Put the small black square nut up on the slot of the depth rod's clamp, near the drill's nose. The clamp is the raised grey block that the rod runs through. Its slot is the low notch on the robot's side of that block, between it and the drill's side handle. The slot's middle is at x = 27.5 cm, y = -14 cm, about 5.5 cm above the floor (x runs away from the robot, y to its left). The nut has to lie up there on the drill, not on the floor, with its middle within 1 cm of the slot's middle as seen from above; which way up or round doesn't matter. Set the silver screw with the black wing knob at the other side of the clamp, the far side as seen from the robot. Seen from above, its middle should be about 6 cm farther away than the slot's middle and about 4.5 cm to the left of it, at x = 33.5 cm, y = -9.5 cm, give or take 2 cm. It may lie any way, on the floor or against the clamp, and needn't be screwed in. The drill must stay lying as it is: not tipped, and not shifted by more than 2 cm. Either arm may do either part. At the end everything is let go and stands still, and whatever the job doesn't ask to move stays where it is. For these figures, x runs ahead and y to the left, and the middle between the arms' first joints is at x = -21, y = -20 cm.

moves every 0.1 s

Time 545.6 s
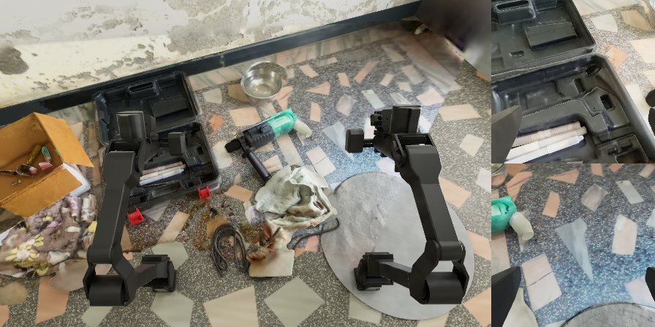C560 R585675377500565576600498502087 L430676376500565576600498501086

L506507501497502500500
L523527502489506499500
L544552500479511498500
L561571492471515500500
L569583477465518503500
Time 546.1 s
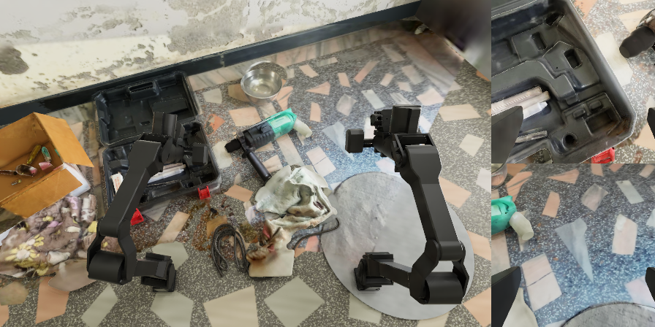C560 R585675377500565576600498502087 L449699374511585551599496485086

L569584462464519507500
L560576451466518510500
L545563447470516513500
L530546453477512512500
L516527469486507508500
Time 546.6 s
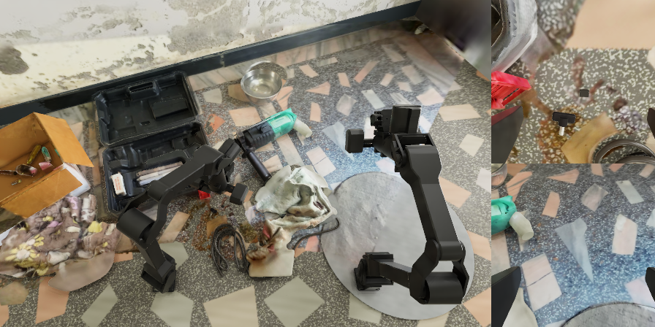C560 R585675377500565576600498502087 L473730351501600501592499461086

L506511488495503503500
L501502498
hold
hold
hold
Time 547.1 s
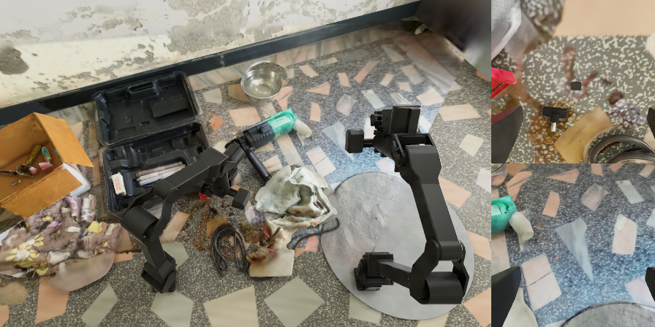C560 R585675377500565576600498502087 L474732349499600498592500460086

L499501502500500500460
L498502502500500500460
L498503503500500500460
L498503503500500501471
L499503502500500501493
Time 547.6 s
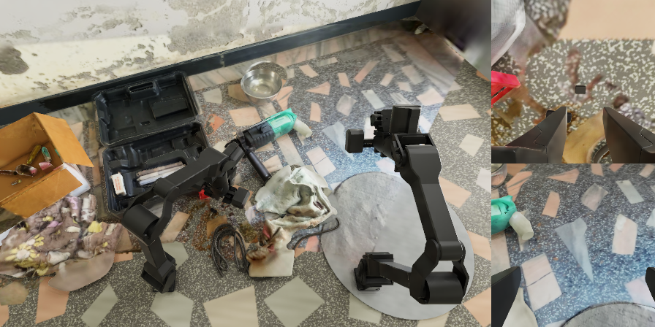C560 R585675377500565576600498502087 L473733350499600498592500460023

L499502502
L499501501
hold
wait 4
L500511500
L500528500
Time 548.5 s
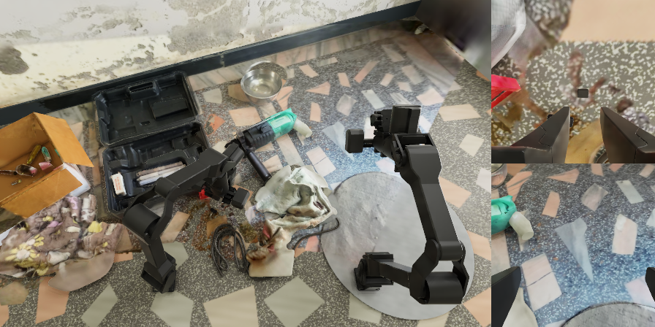C560 R585675377500565576600498502087 L473736350499600498592500460021

L500534499
L499519500
L500504500
hold
hold
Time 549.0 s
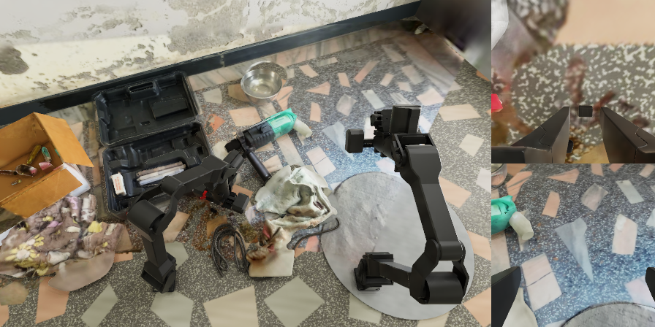C560 R585675377500565576600498502087 L472743350499600498592500460021

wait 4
L500502500
L500504500
L500505500500500499500
L500505500
L500505500
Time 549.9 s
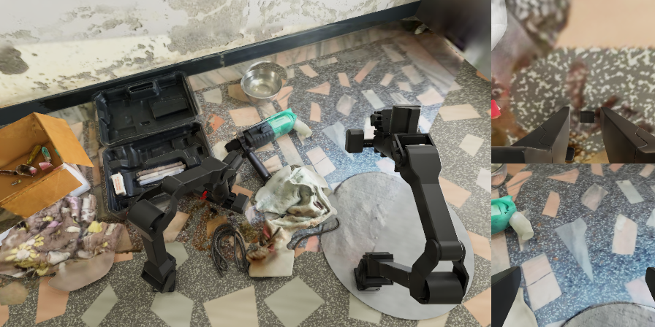C560 R585675377500565576600498502087 L472744350499600499592500460021

L501505500
L500505499
L500500500
L500500500
L501500499
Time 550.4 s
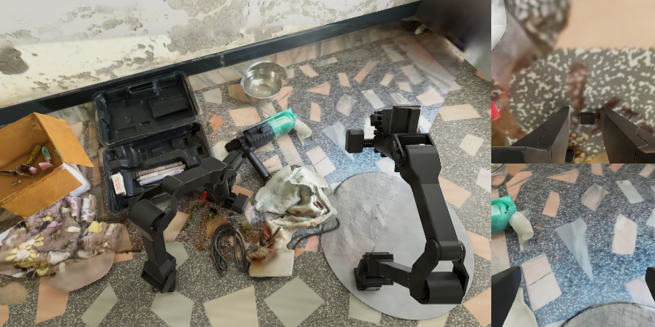C560 R585675377500565576600498502087 L472745350499600499592500460021

hold
L500500500500500500479
L500500500500500500478
L501500500500500499491
L500500500500500500493
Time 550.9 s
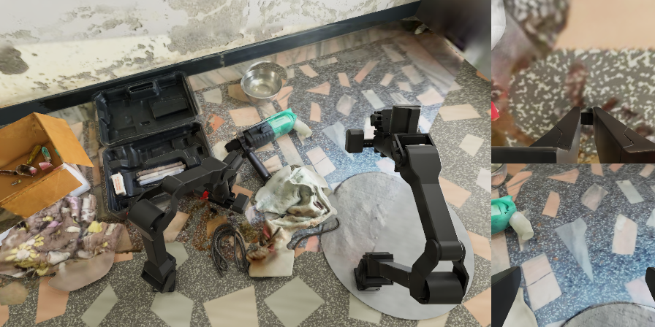C560 R585675377500565576600498502087 L472745351500600499592500460007

L500495500500500500493
L500489500500500500493
L501479503
L501473506
L503469512
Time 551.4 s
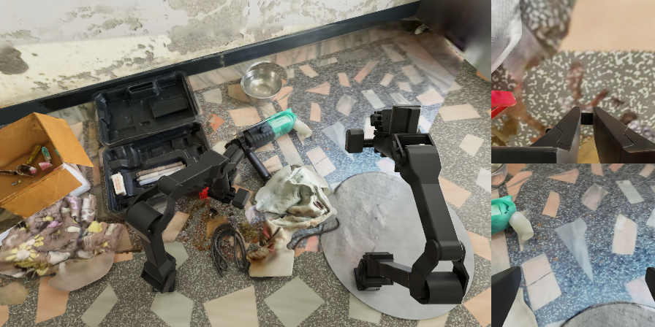C560 R585675377500565576600498502087 L473736352500600499592500460007

L504470516
L503482511
L501494504
hold
hold
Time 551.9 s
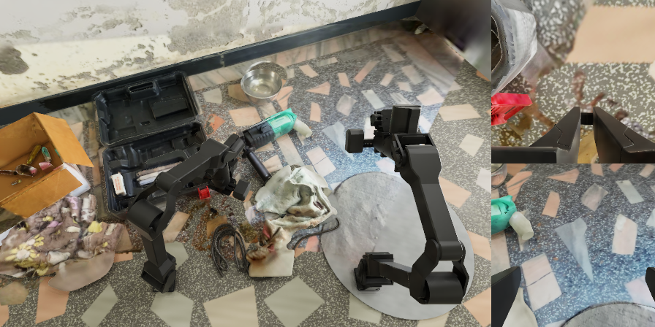C560 R585675377500565576600498502087 L474730356500600499592500460007

hold
L503500503501502499493
L507498515503505497493
L514495530506510494493
L519492543508514492493
L522491553511518491493
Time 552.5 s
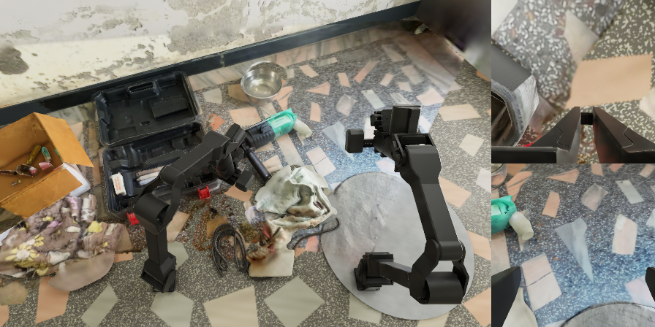C560 R585675377500565576600498502087 L480728369509599507584496446007

L522489559514520490493
L520488562516521491493
L517487561516520493493
L513487555516519495493
L509489548515516496493
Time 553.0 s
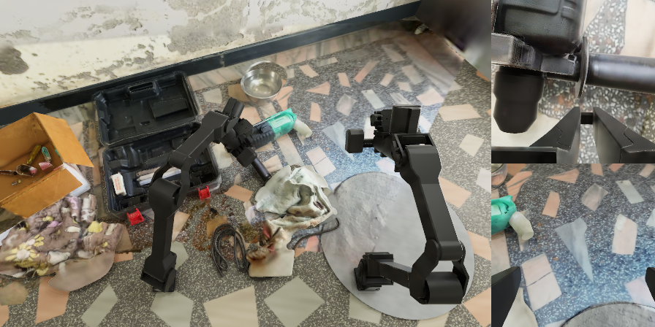C560 R585675377500565576600498502087 L489723398528593525560503420007

L507492536512513497493
L503494522508507499493
L501497509503503500493
hold
hold
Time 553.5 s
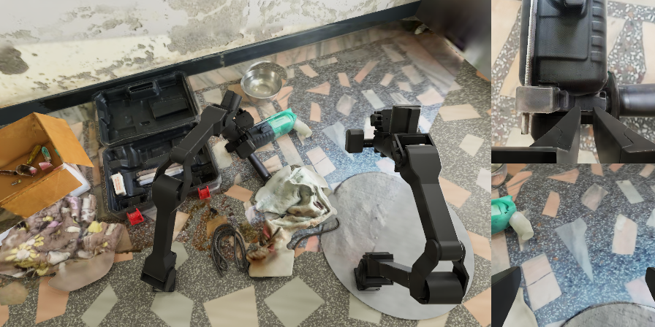C560 R585675377500565576600498502087 L491722406532590530553509416007

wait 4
L500502501
L501503501
L501504502
L501504502
L501504502
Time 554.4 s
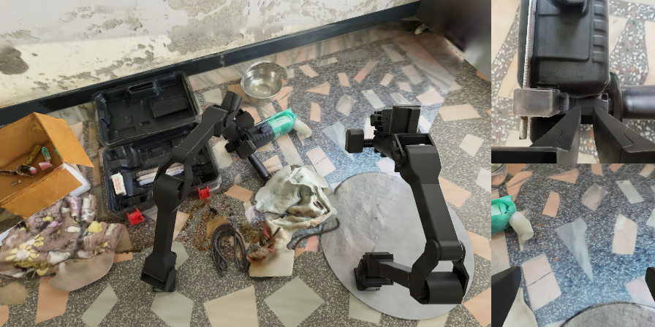C560 R585675377500565576600498502087 L491723407532590530553509416007

L501503502
L501503502
L501503503
L501504502
L501504502
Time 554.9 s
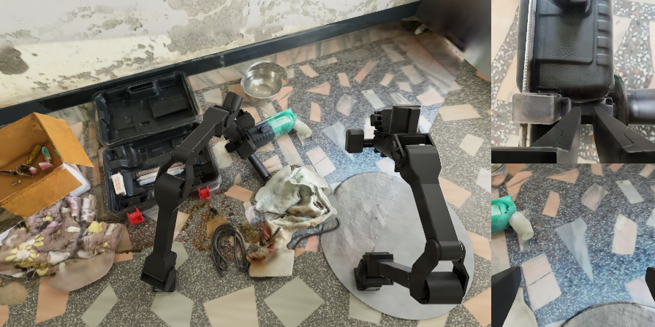C560 R585675377500565576600498502087 L492725408533590530553509416006

L501505500
L501505500
L501505501
L501505501
L501505501
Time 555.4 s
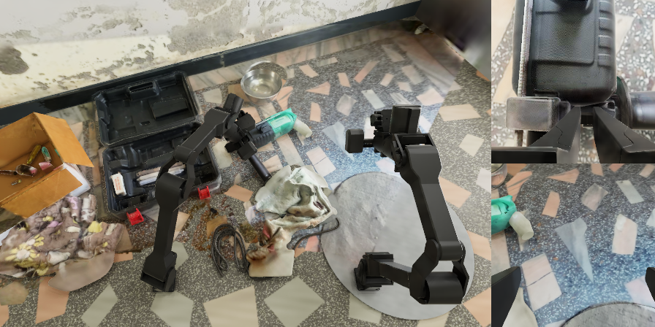C560 R585675377500565576600498502087 L492727408533590530553509416006

L502505501
L501505501
L501505501
L500505500
L500505499
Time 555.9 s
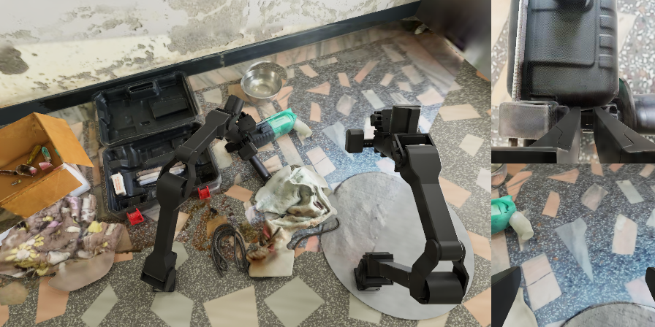C560 R585675377500565576600498502087 L493729409533589530553509416006

L500505499
L500500500
hold
hold
hold
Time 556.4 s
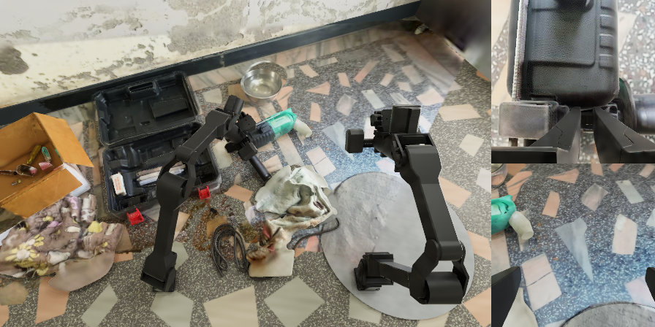C560 R585675377500565576600498502087 L493729409533589530553509416006

hold
L500501499500500500514
L501500499500500500509
L500501499500500500507
hold
L499495498
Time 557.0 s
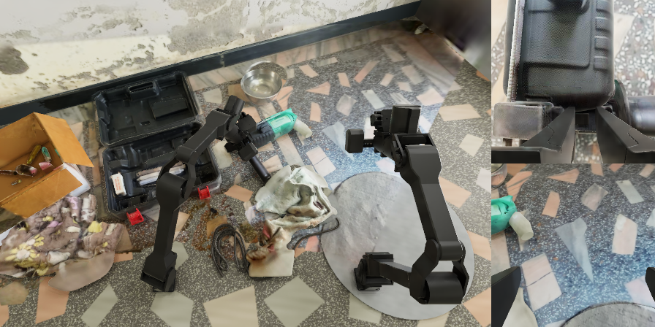C560 R585675377500565576600498502087 L493729408533589530552509415014

L498489496
L495479495
L493471495
L492468495
L494469494
